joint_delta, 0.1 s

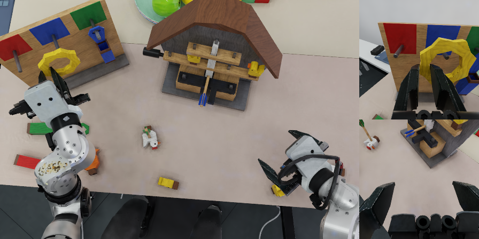R joints 3 -64 -36 -21 33 43 62, 262 -237 142, 59 54 -60, 72 -69 8, 82. L joints -44 16 11 -37 -48 74 69, 359 217 210, 87 48 -15, 49 -87 3, 15. Camera 141 -49 820, 24 2 -97, 7 -100 0

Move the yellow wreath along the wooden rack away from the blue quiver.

L539513493466510470487485
